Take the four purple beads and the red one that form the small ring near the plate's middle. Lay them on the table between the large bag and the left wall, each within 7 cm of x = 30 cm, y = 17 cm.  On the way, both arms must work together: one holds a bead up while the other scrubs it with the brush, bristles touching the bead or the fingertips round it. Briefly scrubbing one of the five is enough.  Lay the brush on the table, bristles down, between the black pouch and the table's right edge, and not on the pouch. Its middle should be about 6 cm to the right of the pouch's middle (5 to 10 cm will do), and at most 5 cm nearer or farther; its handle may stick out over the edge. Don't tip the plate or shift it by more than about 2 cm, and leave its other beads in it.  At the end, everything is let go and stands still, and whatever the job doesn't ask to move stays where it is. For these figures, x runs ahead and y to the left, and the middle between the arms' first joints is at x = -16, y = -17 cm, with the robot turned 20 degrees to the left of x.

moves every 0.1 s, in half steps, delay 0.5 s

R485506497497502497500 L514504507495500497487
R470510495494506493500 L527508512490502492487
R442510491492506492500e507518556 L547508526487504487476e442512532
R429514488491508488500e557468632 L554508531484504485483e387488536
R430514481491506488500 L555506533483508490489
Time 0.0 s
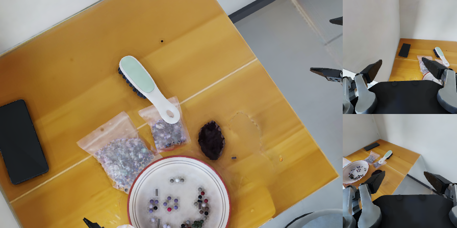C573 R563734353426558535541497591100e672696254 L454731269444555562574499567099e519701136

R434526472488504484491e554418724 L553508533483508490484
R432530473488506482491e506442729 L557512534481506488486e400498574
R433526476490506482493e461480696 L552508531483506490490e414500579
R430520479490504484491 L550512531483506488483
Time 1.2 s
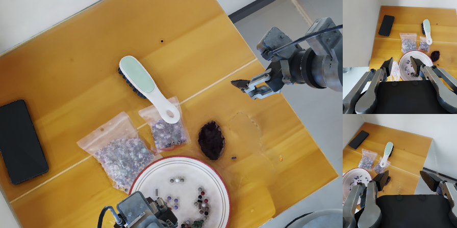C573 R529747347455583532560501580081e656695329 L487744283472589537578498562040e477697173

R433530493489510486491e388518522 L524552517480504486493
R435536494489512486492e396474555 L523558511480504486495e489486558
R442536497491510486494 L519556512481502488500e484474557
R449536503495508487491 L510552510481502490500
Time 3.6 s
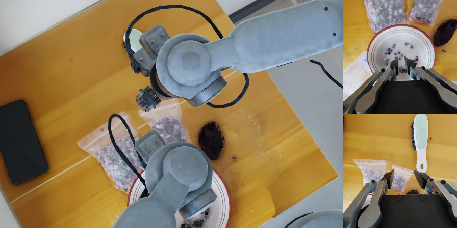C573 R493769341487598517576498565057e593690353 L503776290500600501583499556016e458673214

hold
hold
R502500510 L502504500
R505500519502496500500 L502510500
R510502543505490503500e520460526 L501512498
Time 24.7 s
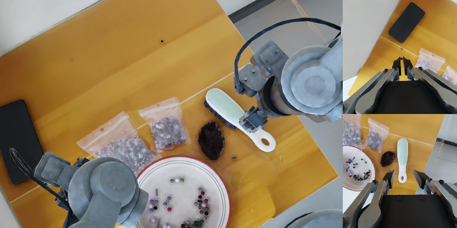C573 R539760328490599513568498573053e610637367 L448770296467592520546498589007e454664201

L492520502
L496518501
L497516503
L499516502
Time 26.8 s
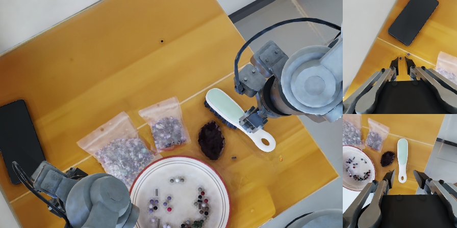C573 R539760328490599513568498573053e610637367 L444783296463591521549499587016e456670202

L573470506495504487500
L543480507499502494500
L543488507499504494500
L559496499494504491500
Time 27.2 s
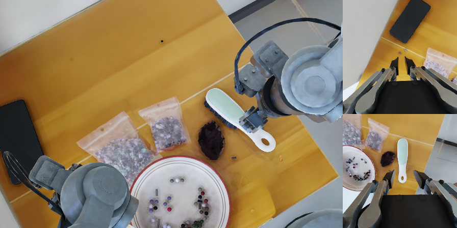C573 R539760328490599513568498573053e610637367 L449768296470594517550500586016e455665201

L577496503493504489500
L550496503498502492500
L548498493496504493500
L560500484494502491500e499492513
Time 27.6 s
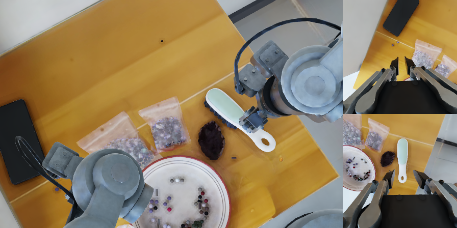C573 R539760328490599513568498573053e610637367 L462765295478596514552500585016e455665203

L574500485493504489500e500492516
L547498489497504495500
L542500484497504495500
L556506475494504491500
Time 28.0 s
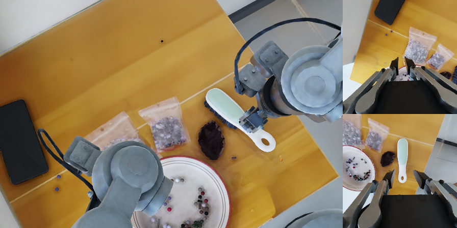C573 R539760328490599513568498573053e610637367 L474765294484598510553500585016e455665206

L571510469493504487500
L547506481496502493500
L530520487497502495500
L528534489496502493500
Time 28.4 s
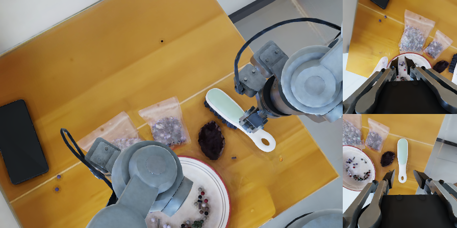C573 R539760328490599513568498573053e610637367 L483765292489599508555500584016e455665208

L530540487494502493500
L522532491497502495500
L519524494497502495500
L511516493
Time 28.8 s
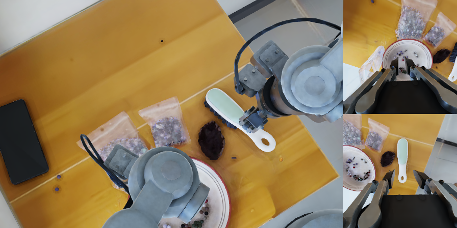C573 R539760328490599513568498573053e610637367 L494768287496600504556499583016e456668208

L506514499
L504516499
L504516499
L504516499
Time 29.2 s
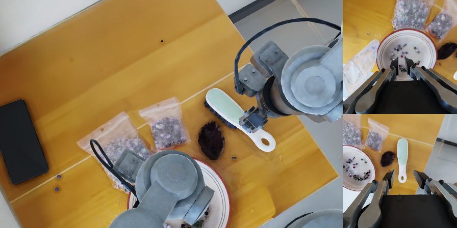C573 R539760328490599513568498573053e610637367 L498773285499600501557499582016e457670209

L502516501
L502514500
L500508500
hold
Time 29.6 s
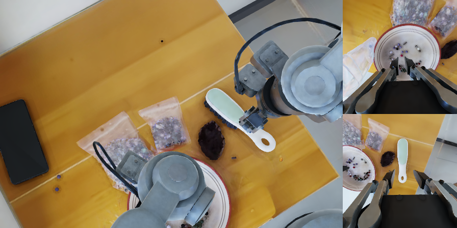C573 R539760328490599513568498573053e610637367 L500776285500600501557499582016e457672210

hold
hold
hold
hold
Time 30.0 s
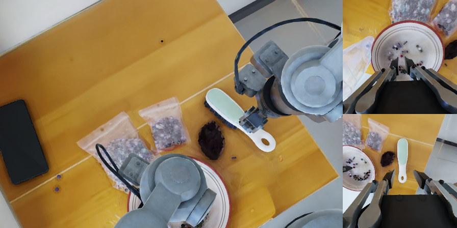C573 R539760328490599513568498573053e610637367 L500778285500600501557499582016e458673210

hold
L500508502
L500514502
L500516498
L498516499
L498516500
L500516500
L500510498500500500493
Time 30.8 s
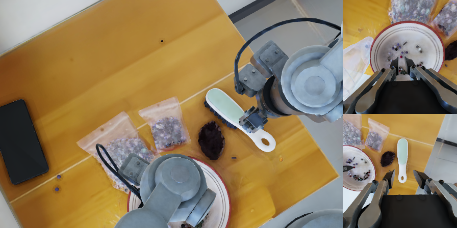C573 R539760328490599513568498573053e610637367 L500780285500600501557499582016e458674210

L500504498500500500493
L500500500500500500492
hold
hold
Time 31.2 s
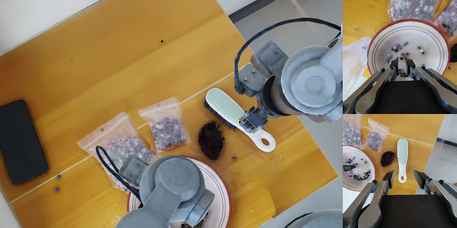C573 R539760328490599513568498573053e610637367 L500783285500600501557499582016e458675211

hold
hold
hold
L496482501
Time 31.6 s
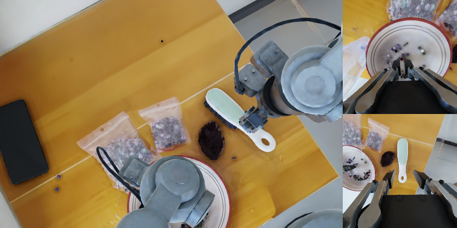C573 R539760328490599513568498573053e610637367 L500783285500600501557499582008e458675211

L494462501
L478428509506498507500
L465404516511496514500
L452422523511498514500
L443452528509498512500
L434470526507496513500
L428482527507496513500
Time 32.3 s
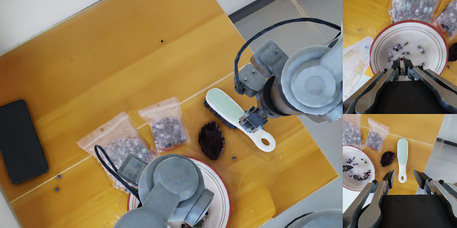C573 R539760328490599513568498573053e610637367 L498777285498600501557500582008e457672210

L426492527507496513500
L426498525509496512500
L452500515506498507500
L450500507504496507500
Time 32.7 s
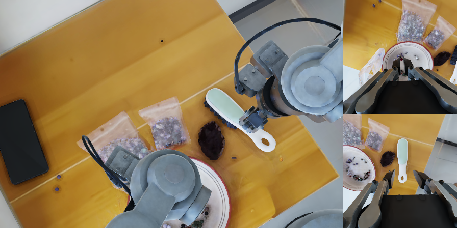C573 R539760328490599513568498573053e610637367 L487765290489599508555499583008e455666207

L437498512507496511500e495480497
L421498514507496513500e494478493
L448498506504498507500
L452512505504496507500
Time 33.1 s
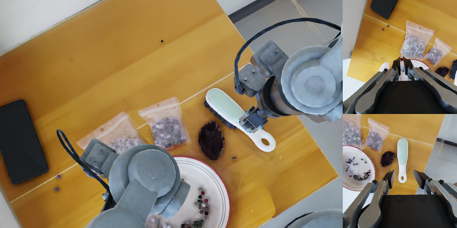C573 R539760328490599513568498573053e610637367 L474764295481597513554499584008e454664206

L443524509507496511500
L433534505507496511500
L453546501504496509500
L469552499504496507500
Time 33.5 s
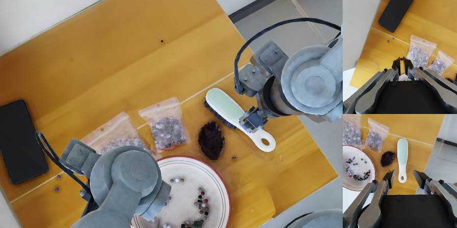C573 R539760328490599513568498573053e610637367 L463764297475595516552499585008e454662205

L487550499503498505500
L489540498
L492532500501498504500
L492520502e506522501
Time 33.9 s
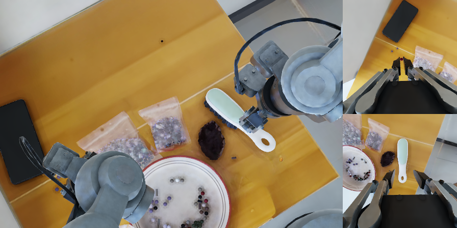C573 R539760328490599513568498573053e610637367 L451771300467592521550499587008e455664205

L498518500e506520499
L498516500
L498514500
L499514502
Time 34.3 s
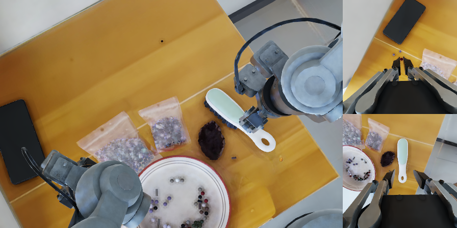C573 R539760328490599513568498573053e610637367 L449778300464591522549499587008e456668205

L499514502
L499514502
L500510502500500500508
L500504500500500500508
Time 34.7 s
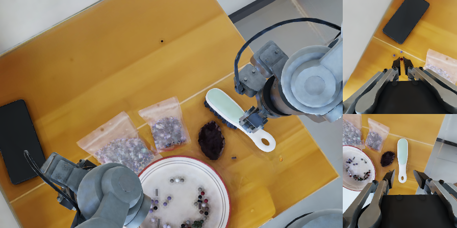C573 R539760328490599513568498573053e610637367 L448781300464591521549499587008e456671205

L500500500500500502507
hold
hold
hold
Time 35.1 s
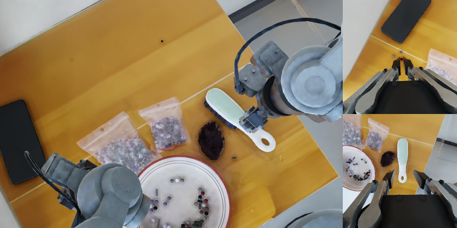C573 R539760328490599513568498573053e610637367 L448784300464591521549499587009e457672206

hold
hold
L504482499
L506464501500500498500
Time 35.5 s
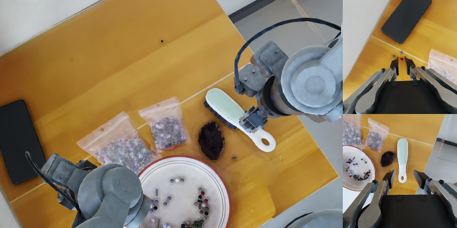C573 R539760328490599513568498573053e610637367 L448783300463590521549499587015e456671206

L528438498496504491500
L546418495492504483500
L563436498492506483500
L565464497493506487500e500500500
L572486490493504487500e503508503
L576492493494504485500
L572494494493504487500
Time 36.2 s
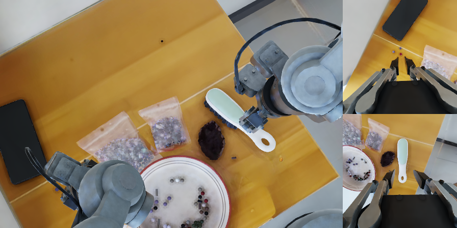C573 R539760328490599513568498573053e610637367 L455774298470594517550500587015e456669205

L570496492493504487500
L576500493493504487500
L573502489491504488500
L576502491492504485500
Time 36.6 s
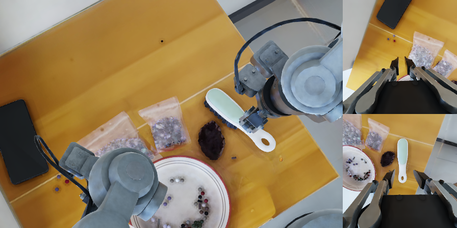C573 R539760328490599513568498573053e610637367 L469770296480597513553499585015e455667206

L564510491493504487500
L550518493493504489500
L540520495494502491500
L530518495496500493500
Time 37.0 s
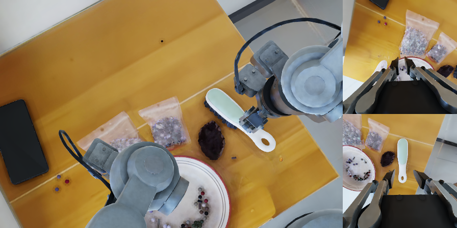C573 R539760328490599513568498573053e610637367 L484770293489599507555500584015e456669209

L526514496497502495500
L516510496
L508510500
L504514499
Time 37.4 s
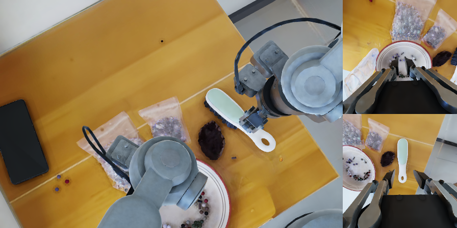C573 R539760328490599513568498573053e610637367 L495772292497600503557499582015e457671212

L504516501
L504516499
L504514499
L502514500
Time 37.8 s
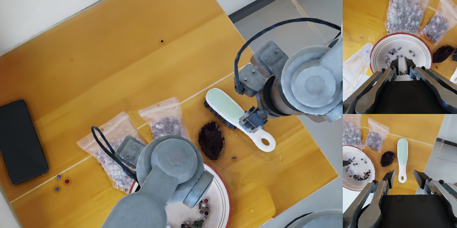C573 R539760328490599513568498573053e610637367 L499775291500600501558499582015e458673214

L502508501
hold
hold
hold
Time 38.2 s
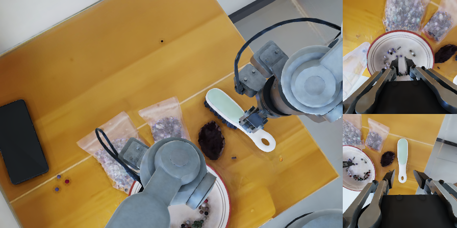C573 R539760328490599513568498573053e610637367 L500778291500600501558499582015e459674214

hold
L498508500
L498514500
L498516499
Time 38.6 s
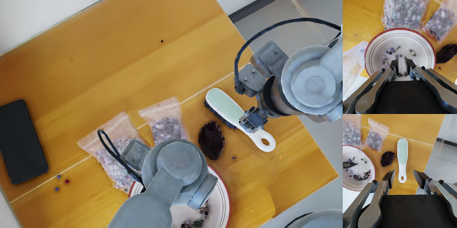C573 R539760328490599513568498573053e610637367 L500779291500600501558499582015e459675215

L500516500
L500516500
L500516500
L500510500500500498494
L500504500500500498494
L500500500500500498492
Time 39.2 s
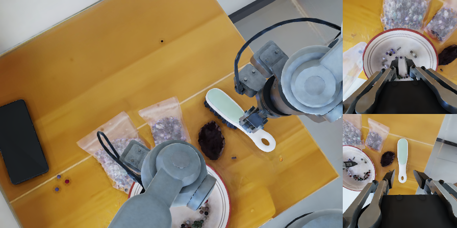C573 R539760328490599513568498573053e610637367 L500782291499600502557499582015e460676215

L500500498500500500495
hold
hold
hold
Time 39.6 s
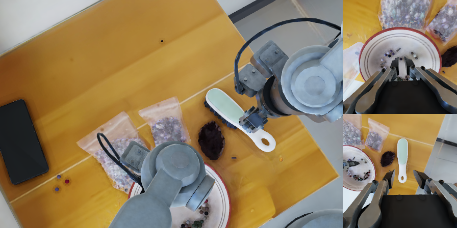C573 R539760328490599513568498573053e610637367 L500783291500600501558499582011e460677215

hold
L496480499
L492462500
L461436511506498509500
L436420515512496518500
L424442516513494520500
L427474515509496514500
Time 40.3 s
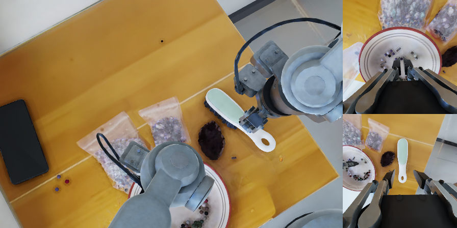C573 R539760328490599513568498573053e610637367 L500782290500600501558499582007e459675214

L428494510507496513500
L446496508506496509500
L449498503506498509500
L435500503507498513500e492480485
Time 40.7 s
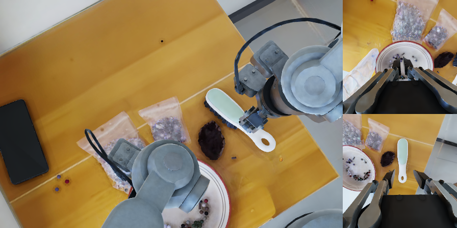C573 R539760328490599513568498573053e610637367 L489770293491599507556499583007e457671211

L422500502507496513500e494480481
L445498500504496509500
L444502497504496509500
L436506496507496513500
